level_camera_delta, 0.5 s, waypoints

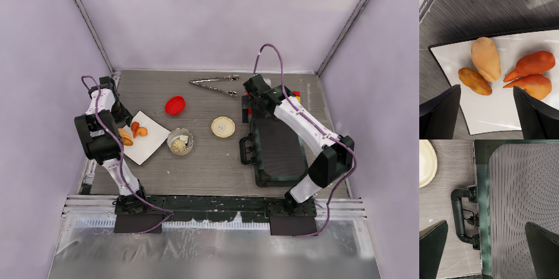R 215 785 511, 14 86 49, 99 -15 -2, 87. L -385 900 532, -24 97 10, 72 11 68, 59. Camera 981, 1 88 47, 100 -1 0

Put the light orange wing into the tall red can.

R501501499500500500500 L487508510505490503500
